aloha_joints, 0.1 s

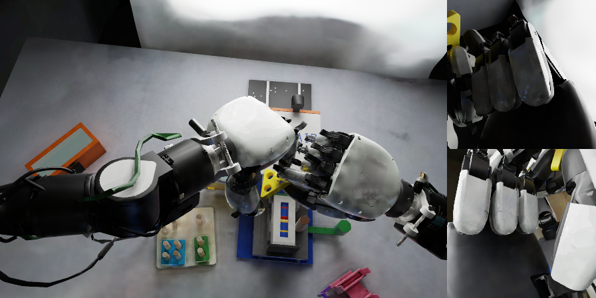R joints -44 -64 70 -39 85 -44, 361 -26 209, -39 77 -50, -17 -60 -78, 7, tips 46 87 65, 49 55 69, 28 75 5, 41 72 -10, 52 72 -28. L joints 8 -58 32 73 33 -21, 356 -5 206, -24 -67 -70, 91 -41 7, 54, tips 34 -110 76, 35 -30 78, 22 -73 10, 36 -72 -4, 50 -71 -18. Camera 163 20 731, 40 9 -91, 21 -98 0
[0.144, -1.012, 0.563, 1.267, 0.583, -0.373, 0.58, 0.034, -0.110, 0.076, 0.035, -0.030, 0.078, 0.022, -0.073, 0.010, 0.036, -0.072, -0.004, 0.050, -0.071, -0.018, -0.766, -1.114, 1.226, -0.674, 1.482, -0.771, 0.07, 0.046, 0.087, 0.065, 0.049, 0.055, 0.069, 0.028, 0.075, 0.005, 0.041, 0.072, -0.010, 0.052, 0.072, -0.028]

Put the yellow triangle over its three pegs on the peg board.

[0.171, -1.023, 0.567, 1.307, 0.582, -0.405, 0.64, 0.034, -0.110, 0.076, 0.035, -0.030, 0.078, 0.022, -0.073, 0.010, 0.036, -0.072, -0.004, 0.050, -0.071, -0.018, -0.766, -1.114, 1.226, -0.674, 1.482, -0.771, 0.00, 0.046, 0.088, 0.065, 0.049, 0.055, 0.069, 0.028, 0.075, 0.005, 0.041, 0.072, -0.010, 0.052, 0.072, -0.028]
